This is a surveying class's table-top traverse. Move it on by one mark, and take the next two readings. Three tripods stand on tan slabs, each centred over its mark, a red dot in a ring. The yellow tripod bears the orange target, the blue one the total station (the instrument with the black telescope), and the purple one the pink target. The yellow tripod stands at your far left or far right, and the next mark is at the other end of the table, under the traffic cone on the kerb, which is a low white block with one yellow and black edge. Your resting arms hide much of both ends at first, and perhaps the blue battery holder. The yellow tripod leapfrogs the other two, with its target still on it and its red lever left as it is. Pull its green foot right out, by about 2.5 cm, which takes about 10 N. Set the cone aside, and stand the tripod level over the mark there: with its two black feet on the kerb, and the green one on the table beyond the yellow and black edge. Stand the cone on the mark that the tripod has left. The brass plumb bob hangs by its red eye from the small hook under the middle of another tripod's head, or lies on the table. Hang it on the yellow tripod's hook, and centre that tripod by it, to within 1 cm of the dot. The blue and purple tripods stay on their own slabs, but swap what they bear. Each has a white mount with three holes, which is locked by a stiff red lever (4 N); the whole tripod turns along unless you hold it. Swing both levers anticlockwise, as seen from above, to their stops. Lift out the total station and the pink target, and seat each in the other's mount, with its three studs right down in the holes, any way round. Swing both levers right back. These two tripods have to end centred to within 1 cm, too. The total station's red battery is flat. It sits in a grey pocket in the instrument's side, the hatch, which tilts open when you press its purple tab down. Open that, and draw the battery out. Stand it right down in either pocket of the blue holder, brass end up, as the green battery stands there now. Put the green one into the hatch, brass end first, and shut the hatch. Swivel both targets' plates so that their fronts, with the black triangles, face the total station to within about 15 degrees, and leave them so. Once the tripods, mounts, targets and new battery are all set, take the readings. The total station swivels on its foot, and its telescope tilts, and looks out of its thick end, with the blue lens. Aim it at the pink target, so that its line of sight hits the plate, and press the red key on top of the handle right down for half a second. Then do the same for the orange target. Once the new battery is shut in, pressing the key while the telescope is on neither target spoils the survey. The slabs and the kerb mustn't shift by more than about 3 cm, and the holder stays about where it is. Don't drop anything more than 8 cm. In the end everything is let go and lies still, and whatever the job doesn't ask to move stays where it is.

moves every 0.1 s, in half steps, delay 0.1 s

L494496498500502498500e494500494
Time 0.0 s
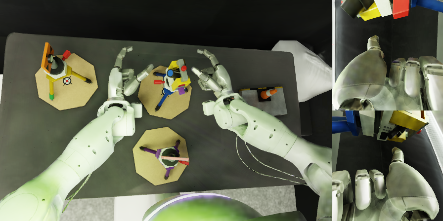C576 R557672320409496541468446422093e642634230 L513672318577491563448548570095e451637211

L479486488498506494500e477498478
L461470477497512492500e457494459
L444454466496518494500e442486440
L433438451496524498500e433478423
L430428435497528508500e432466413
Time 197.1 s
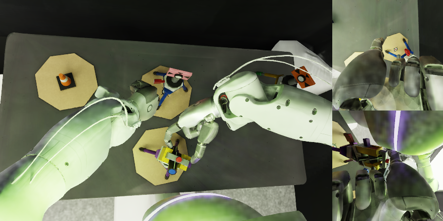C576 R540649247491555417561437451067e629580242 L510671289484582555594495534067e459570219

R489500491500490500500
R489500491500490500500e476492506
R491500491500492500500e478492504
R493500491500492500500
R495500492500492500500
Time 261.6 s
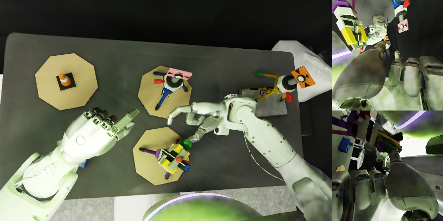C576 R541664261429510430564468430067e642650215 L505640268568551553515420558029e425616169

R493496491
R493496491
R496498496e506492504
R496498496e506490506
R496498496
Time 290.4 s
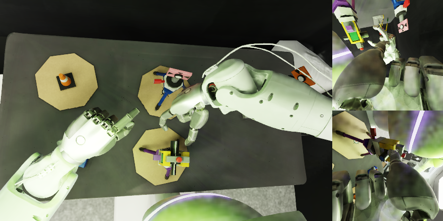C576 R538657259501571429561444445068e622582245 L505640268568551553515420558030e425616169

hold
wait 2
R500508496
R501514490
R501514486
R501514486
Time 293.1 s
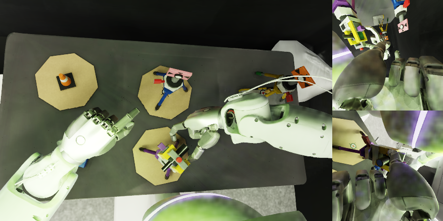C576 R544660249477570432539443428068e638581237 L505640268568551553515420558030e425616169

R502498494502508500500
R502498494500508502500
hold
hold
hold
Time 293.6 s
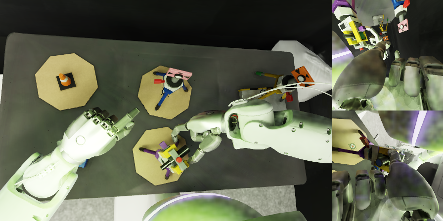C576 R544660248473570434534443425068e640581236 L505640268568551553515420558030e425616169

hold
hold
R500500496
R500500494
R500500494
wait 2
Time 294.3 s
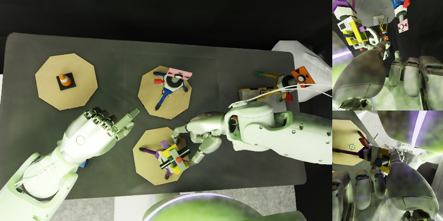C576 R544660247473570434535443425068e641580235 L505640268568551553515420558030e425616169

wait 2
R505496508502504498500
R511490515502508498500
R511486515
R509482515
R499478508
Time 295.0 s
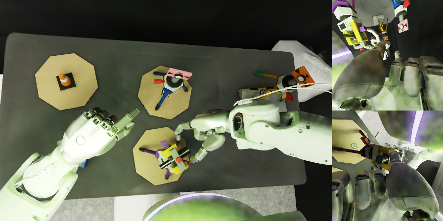C576 R546658250471571436531443424068e642580234 L505640268568551553515420558030e425616169

R494474502502498502500
R496484500
R494484500502498502500
R492476499504498502500
R496484500
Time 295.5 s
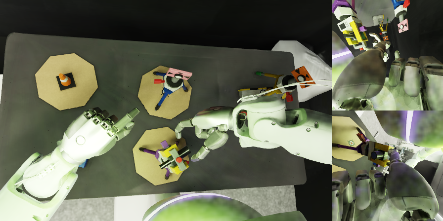C576 R545652250470571437533445423068e643578233 L505640268568551553515420558030e425616169

R496484502504498500500
R492478501506498498500
R494484500
R492484499504500500500
R490478501506500500500
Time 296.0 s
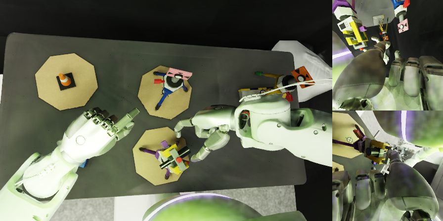C576 R543648251471574439534448421068e642575232 L505640268568551553515420558030e425616169

R494486502
R492486501506498498500
R486480501510498499500
R490486501506500498500
R492494501504500498500
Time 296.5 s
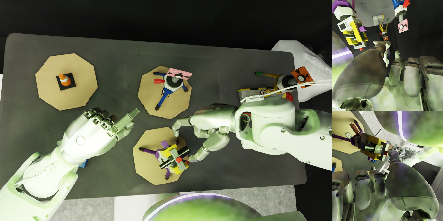C576 R540643251472578444534453418068e641572231 L505640268568551553515420558030e425616169

R490494499e498504504
R490494499504500500500e498504504
R492496501
R492496501504500500500
R492496499
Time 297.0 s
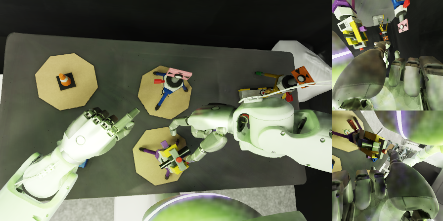C576 R538642251472579446533456417068e640572231 L505640268568551553515420558030e425616169

R494498500502498500500
R496500500502500500500
R494500500
R492500499504500500500
R492500499
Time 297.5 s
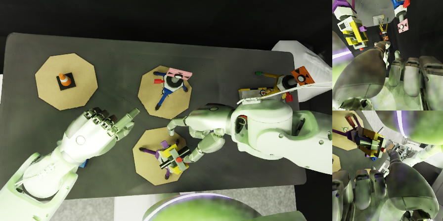C576 R536641251472581448533457416068e639572232 L505640268568551553515420558030e425616169

R494500498
R494500498502500500500
R492500499
R492500499502500502500
R494500498
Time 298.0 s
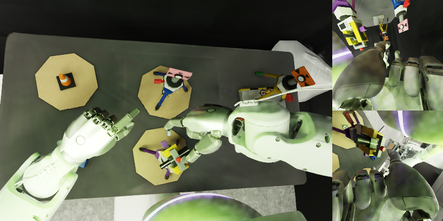C576 R535641251471581450533459415068e638571232 L505640268568551553515420558030e425616169

R494500498502500500500
R496500500
hold
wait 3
R500506500
R500510500
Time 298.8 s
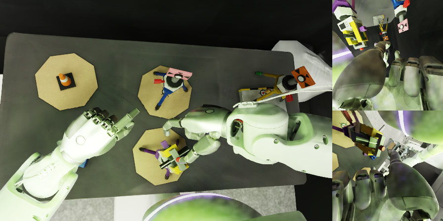C576 R534641251471582451533460415068e638571233 L505640268568551553515420558030e425616169

R500510500
R500508500
R500506500
R500506498
R500506498500502500500
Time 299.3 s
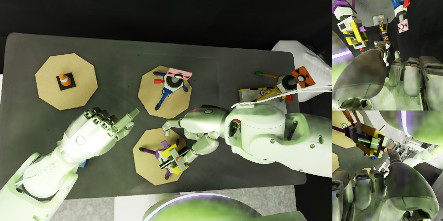C576 R534643251471582451533460414068e638572233 L505640268568551553515420558030e425616169

R500506500
R500506500
R500506500
R502506500
R502508498
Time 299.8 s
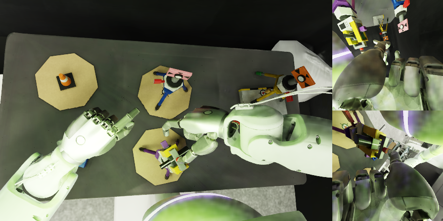C576 R534645251470582451533460414068e637572234 L505640268568551553515420558030e425616169

R500506500e496492500
R500506500e494492500
R500506500
R500506500
hold
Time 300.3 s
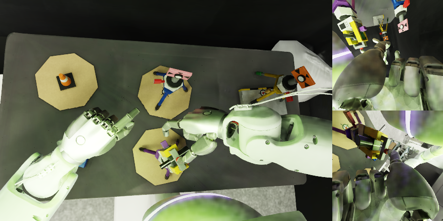C576 R534646250470582451533460414068e637571234 L505640268568551553515420558030e425616169

hold
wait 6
R500490500
R500478500
R500482502
R500482502
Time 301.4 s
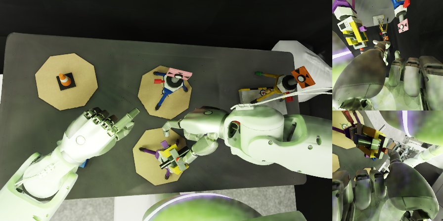C576 R534644250470582451533460414068e637571233 L505640268568551553515420558030e425616169

R500474500
R500482500
R502482498
R504476496
R504482496
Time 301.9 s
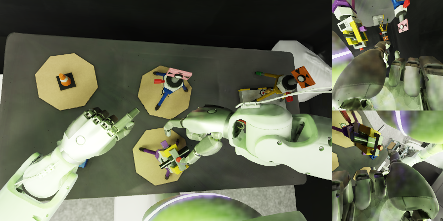C576 R534639250470582451533460414068e638569231 L505640268568551553515420558030e425616169

R502494498
hold
hold
hold
hold
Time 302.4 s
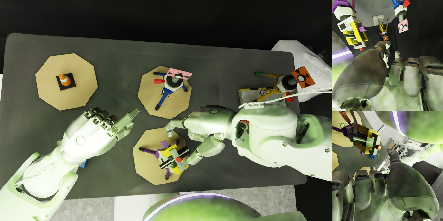C576 R534637250470582451533460414068e639568230 L505640268568551553515420558030e425616169

hold
hold
hold
hold
hold
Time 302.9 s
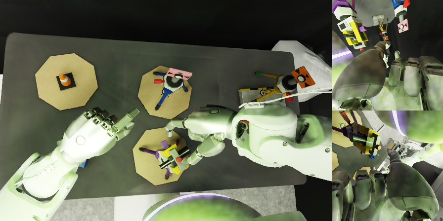C576 R535637250470582451533460414068e639568230 L505640268568551553515420558030e425616169

hold
hold
hold
hold
hold
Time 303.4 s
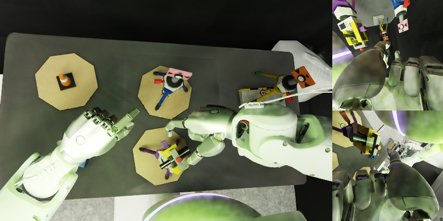C576 R535637250470582451533460414068e639568230 L505640268568551553515420558030e425616169

done
